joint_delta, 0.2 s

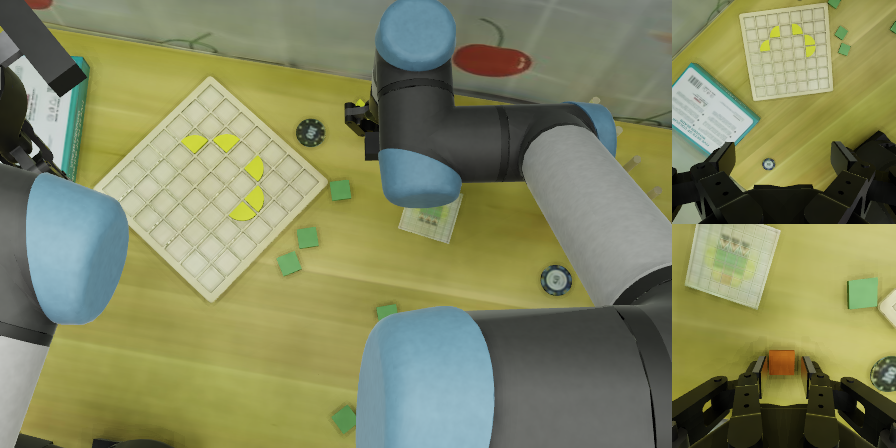R joints -171 -66 116 -139 -90 181, 496 -13 30, 0 0 -100, -14 99 0, 32. L joints -188 -115 114 -89 -91 34, 325 314 331, 0 -2 -100, -67 -74 1, 85. Camera 138 15 1012, 23 3 -97, 13 -99 0

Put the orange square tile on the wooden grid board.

R498502501497499499500
